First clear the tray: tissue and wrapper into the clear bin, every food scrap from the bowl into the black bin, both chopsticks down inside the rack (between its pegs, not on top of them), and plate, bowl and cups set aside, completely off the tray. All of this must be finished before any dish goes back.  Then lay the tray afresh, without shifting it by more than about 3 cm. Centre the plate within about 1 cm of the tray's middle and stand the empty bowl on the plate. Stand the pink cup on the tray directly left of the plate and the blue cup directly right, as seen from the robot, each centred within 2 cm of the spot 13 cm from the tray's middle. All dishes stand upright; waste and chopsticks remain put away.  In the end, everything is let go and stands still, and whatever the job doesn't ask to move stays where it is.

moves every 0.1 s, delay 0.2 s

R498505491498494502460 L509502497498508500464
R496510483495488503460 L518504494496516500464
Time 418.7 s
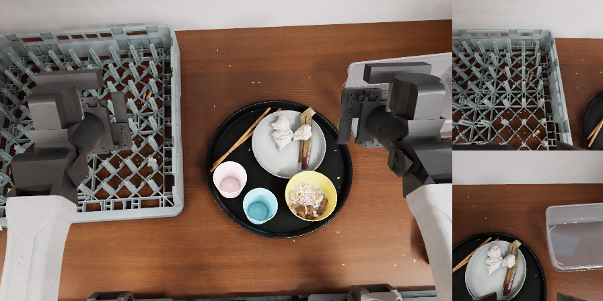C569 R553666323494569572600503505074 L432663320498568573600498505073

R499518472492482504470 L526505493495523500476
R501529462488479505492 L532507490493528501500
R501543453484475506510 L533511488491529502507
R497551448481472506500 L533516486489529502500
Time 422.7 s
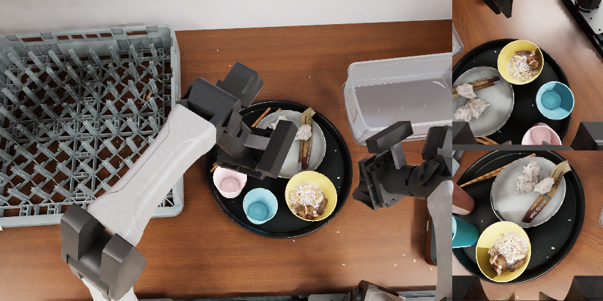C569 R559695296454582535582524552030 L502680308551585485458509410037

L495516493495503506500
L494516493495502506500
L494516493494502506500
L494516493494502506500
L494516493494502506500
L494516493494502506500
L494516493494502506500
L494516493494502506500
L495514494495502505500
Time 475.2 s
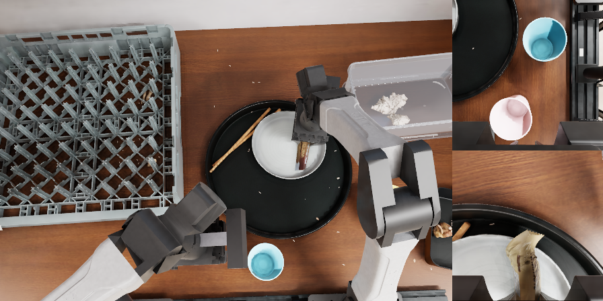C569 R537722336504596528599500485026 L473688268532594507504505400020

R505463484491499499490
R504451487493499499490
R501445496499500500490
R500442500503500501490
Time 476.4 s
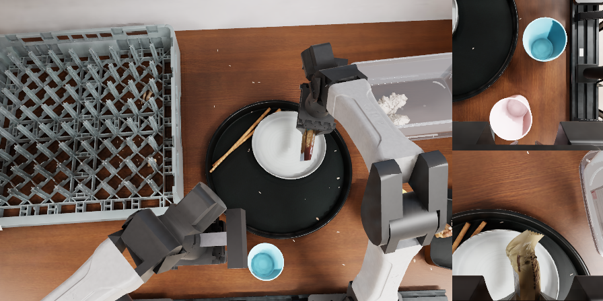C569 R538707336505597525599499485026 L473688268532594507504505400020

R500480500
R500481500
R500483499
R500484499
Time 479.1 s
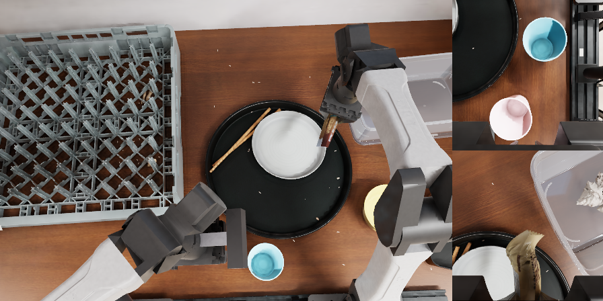C569 R550694340510595528593501463026 L473688268532594507504505400020

R537504512498518500490
R538507512498519500490
R535510511497517500490
R537510512498518500490
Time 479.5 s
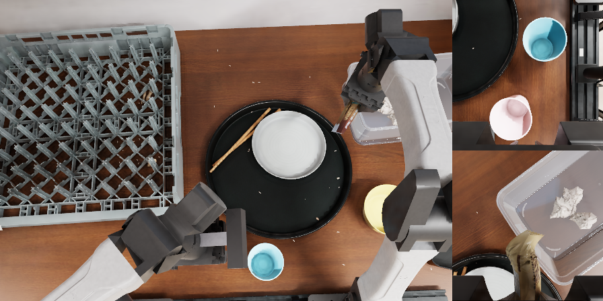C569 R560687345515594532585504448026 L473688268532594507504505400020

R538510515499519500490
R535512513499517500490
R537515515499518499490
R539518515500519499490
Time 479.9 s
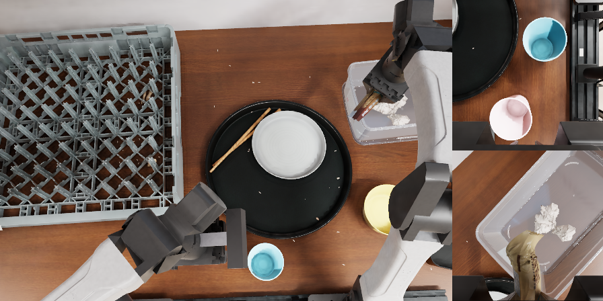C569 R572684350522592533574507433026 L473688268532594507504505400020

R536519516500517499490
R538523517501517499490
R539524522503517499490
R539526524504516499490
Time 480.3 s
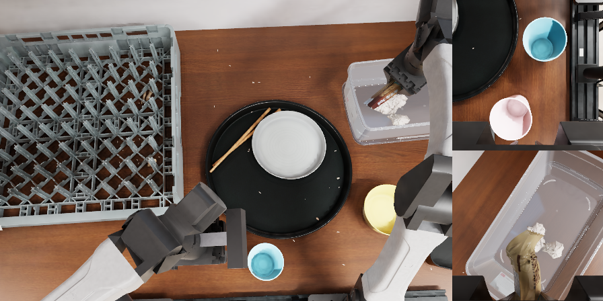C569 R583683355529590533561509422026 L473688268532594507504505400020

R541532525504517499490
R543536525505518498490
R540537524505518498490
R541538526506518497490
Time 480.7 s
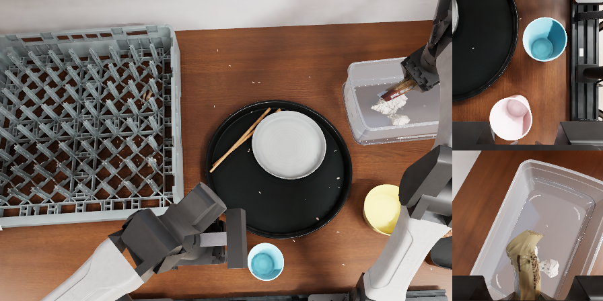C569 R595686359536588531546512412026 L473688268532594507504505400020

R543536529507518497490
R543534531508517496490
R542538531509515496490
R540543530509513496490
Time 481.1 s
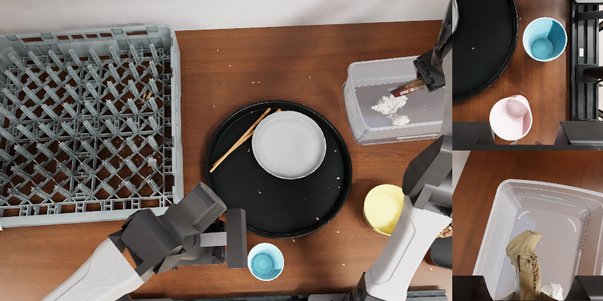C569 R604692363542586528532515407026 L473688268532594507504505400020

R532539527507509497490
R521547516503506499490
R511552505500504500490
R506549499498502501490
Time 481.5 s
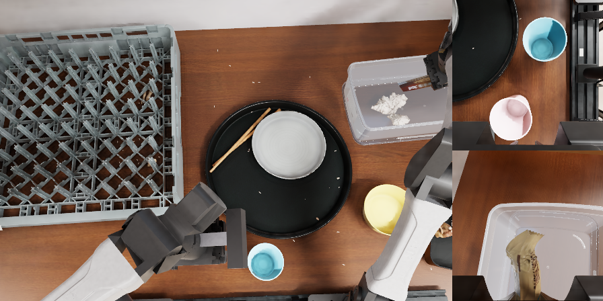C569 R613699369548583528522520404026 L473688268532594507504505400020

R503550496497501501490
R505542500499501500490
R505542500499501500490
R503544496497501501490
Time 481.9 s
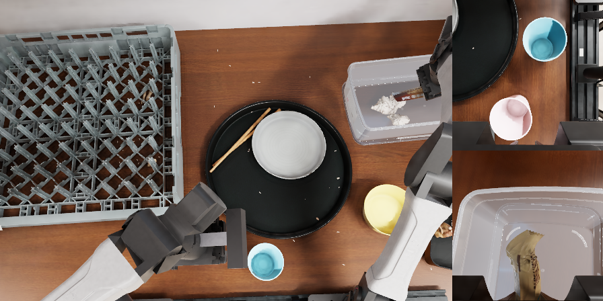C569 R613710367548585524520516403026 L473688268532594507504505400020

R503540494496501502517
R502537493496501502517
R501535492495501502516
R502532494496501502500
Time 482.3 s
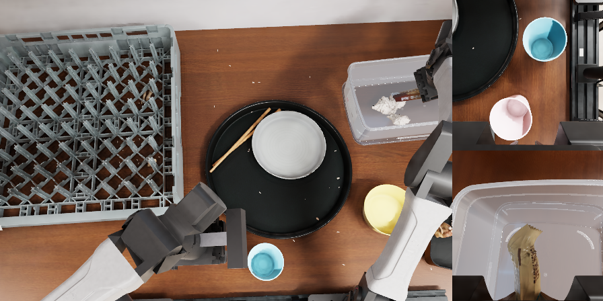C569 R614714368548584525520518404034 L473688268532594507504505400020

R503528496497501501500
R503528497497501501500
R503528497497501501500
R503528497497501501500
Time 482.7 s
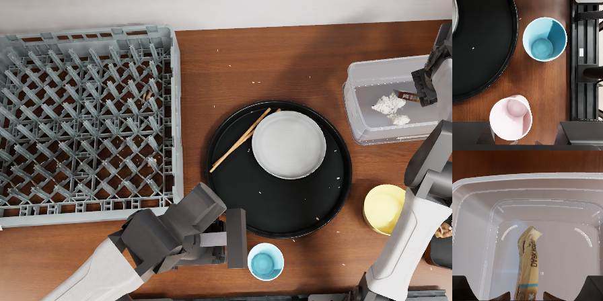C569 R613715367548584524520517403040 L473688268532594507504505400020

R503528497497501501500
R503528497497500501500
R499509489494500503500
R495487480490500504500
R491459491497497504500
R488438506505494503500
R471439501509488505490
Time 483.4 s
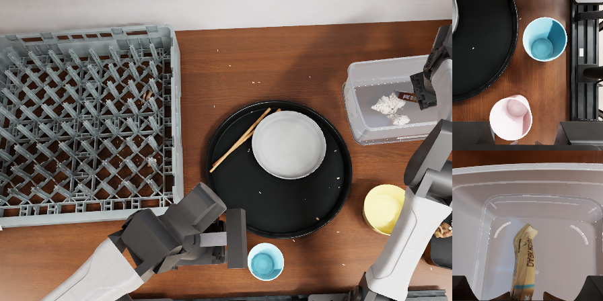C569 R613716365547586521519513403040 L473688268532594507504505400020

R453441490510483508490
R447447478508482509500
R450451482510483508505
R454458487511484507500
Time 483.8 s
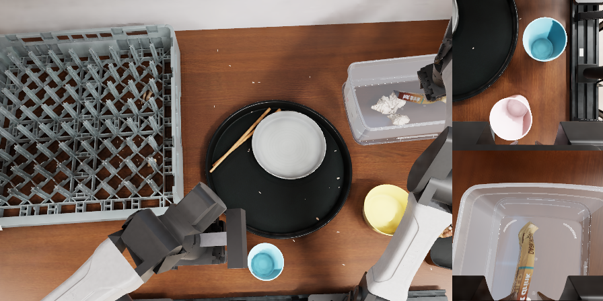C569 R609703361543587525523516404029 L473688268532594507504505400020

R463471491509487506500
R464474490508487506500
R462472489509487506500
R457468484510485506500
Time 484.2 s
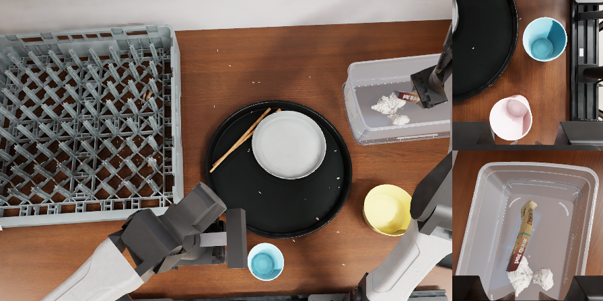C569 R598694354535588533530522407029 L473688268532594507504505400020

R465469491510487505500
R465471491511487505500
R463478487510487505500
R456485477508486507500
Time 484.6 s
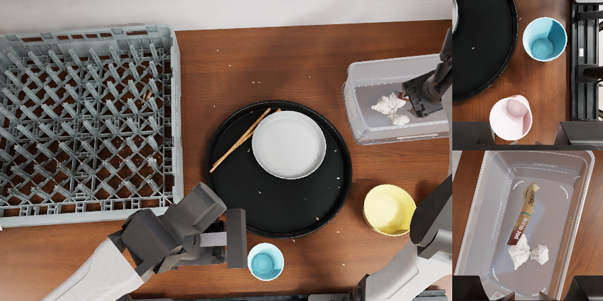C569 R589687348528587540536529411029 L473688268532594507504505400020

R463485485508487506500
R464484487509487506500
R463487486510487505500
R457492478509486506500
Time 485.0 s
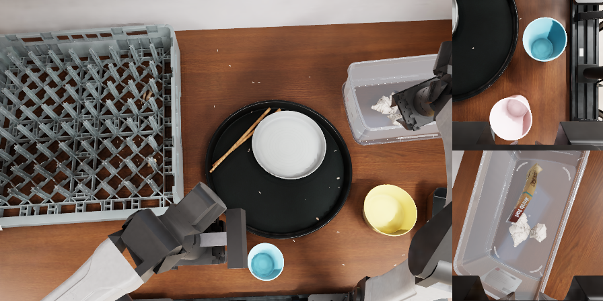C569 R581687340521588543540532414029 L473688268532594507504505400020

R464491484508487505500
R465491486509487506500
R465494486509487506500
R458499478508486507500
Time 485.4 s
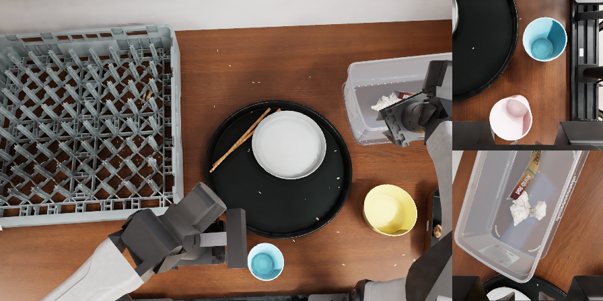C569 R573687332514587547544537418029 L473688268532594507504505400020

R464497484507487506500
R465497485508488506500
R465499485509490507500
R460504478508489508500
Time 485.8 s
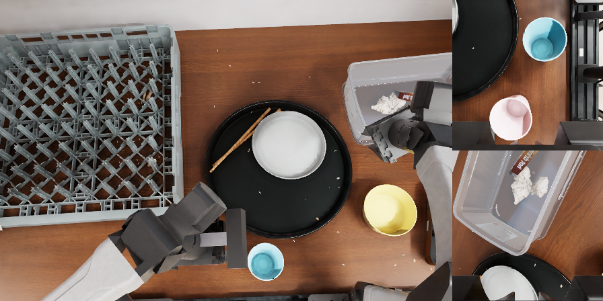C569 R564689325507587549548541422029 L473688268532594507504505400020

R466500484507491508500
R468500485507491508500
R469502485507491507500
R466505480506491507500
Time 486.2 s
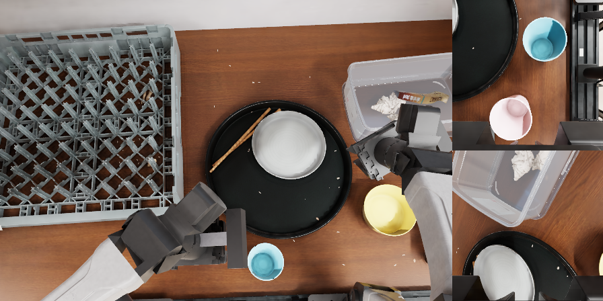C569 R556693317500586551551544426029 L473688268532594507504505400020

R470503484505492506500
R475501489504493506500
R479499492505493505500
R480500491504493505500
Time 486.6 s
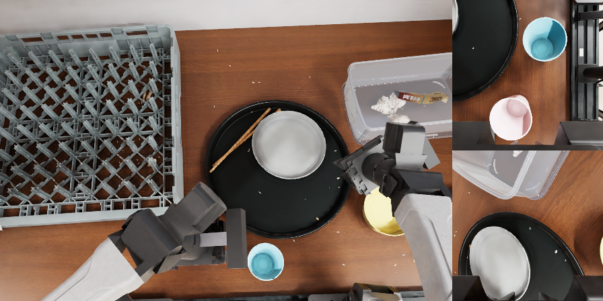C569 R550697311494585552554547430029 L473688268532594507504505400020

R481500490504494505500
R482499492503494505500
R484497495504495505500
R485497495503495504500
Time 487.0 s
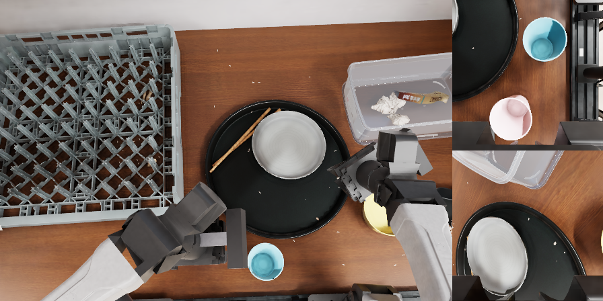C569 R547699307492585552555547431029 L473688268532594507504505400020

R486497494503495503500
R487498493502495503500
R488499492502495503500
R490498493502496503500
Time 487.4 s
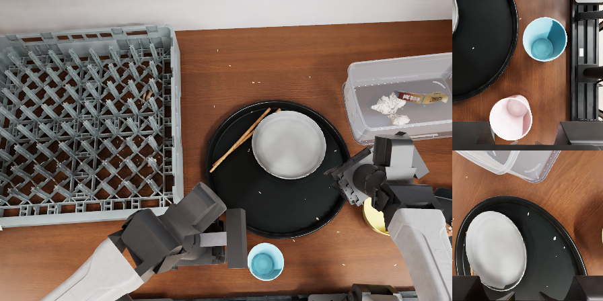C569 R545699306490585552556548432029 L473688268532594507504505400020

R490498494502496503500
R490496496502496503500
R490497497502496503500
R490497497501496503500
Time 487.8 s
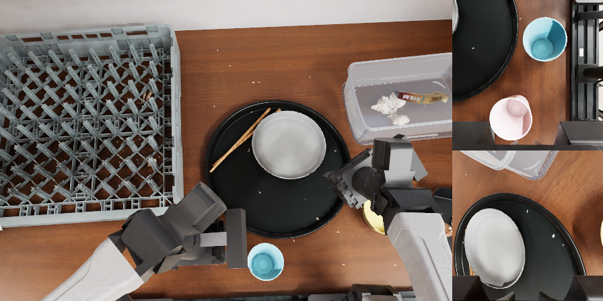C569 R545700305490585552556548432029 L473688268532594507504505400020

R490497497501496503500
R491497497501496503500
R491497497501496503500
R491497497501496503500
R491497497502496503500
R491497497501496503500
R491497497501497502500
R492498497501497502500
R493498497501497502500
R494498498501498502500
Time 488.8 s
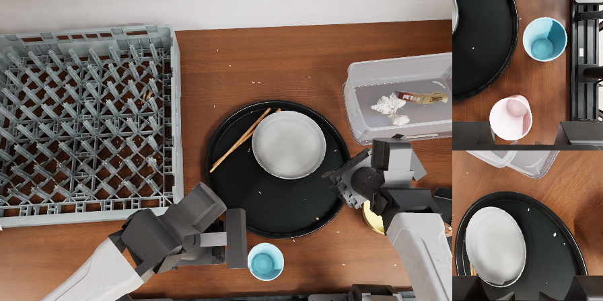C569 R544700305489585552557548433029 L473688268532594507504505400020

R495498498501498502500
R495498498501498502500
R495497498501498502500
R495498498501498502500
R495498498501498502500
R495498498501498502500
R495498498501498502500
R495497498501498502500
R495498498501498502500
R496498498
R496500498
